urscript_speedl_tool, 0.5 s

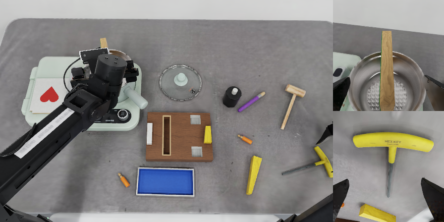R 513 784 231, -37 93 -5, 30 7 -95, 86. L -155 621 440, -17 50 85, 98 -1 20, 86. Camera 849, 2 90 44, 100 -3 0

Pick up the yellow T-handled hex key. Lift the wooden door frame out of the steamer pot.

speedl(in_tool([0.010, 0.003, 0.000, -0.03, -0.06, 0.05]), a=5) # right
rq_move(0) # right
speedl(in_tool([0.000, 0.000, 0.000, 0.00, 0.00, 0.00]), a=5) # left
rq_move(0) # left
